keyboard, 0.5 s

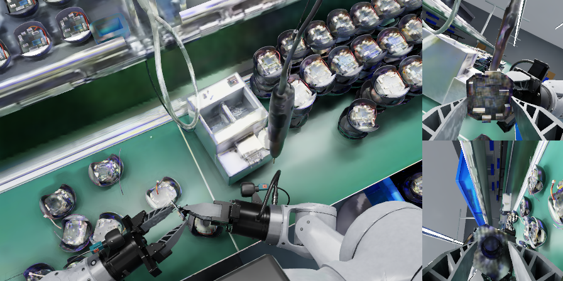R -42 671 106, -99 -1 16, -1 100 0, 31. L -63 675 92, 79 -1 61, 54 -46 -71, 45. Camera 802, 0 94 35, 100 0 0

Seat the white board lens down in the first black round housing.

R> d21 f5 s4 i7 q2 l3 z7 L> a7 f2 s5 e9 j8 x10
